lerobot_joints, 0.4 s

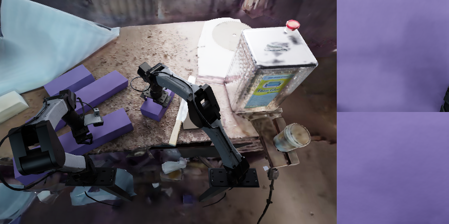R joints 44 141 127 -70 -2 67, 358 40 50, 4 9 -99, -40 -91 -10, 91. L joints 16 79 45 -61 4 77, 179 349 56, -7 -9 -99, -87 -48 11, 90. Camera -170 -34 885, 49 1 -87, 1 -100 -1
{"right_j1.pos": 43.5, "right_j2.pos": 140.7, "right_j3.pos": 126.6, "right_j4.pos": -70.3, "right_j5.pos": -2.4, "right_j6.pos": 67.1, "right_grip.pos": 93, "left_j1.pos": 16.0, "left_j2.pos": 79.0, "left_j3.pos": 44.9, "left_j4.pos": -61.3, "left_j5.pos": 3.7, "left_j6.pos": 77.0, "left_grip.pos": 92}

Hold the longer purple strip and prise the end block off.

{"right_j1.pos": 43.7, "right_j2.pos": 140.6, "right_j3.pos": 126.4, "right_j4.pos": -70.1, "right_j5.pos": -2.4, "right_j6.pos": 67.2, "right_grip.pos": 100, "left_j1.pos": 16.0, "left_j2.pos": 79.0, "left_j3.pos": 44.9, "left_j4.pos": -61.3, "left_j5.pos": 3.6, "left_j6.pos": 77.0, "left_grip.pos": 52}
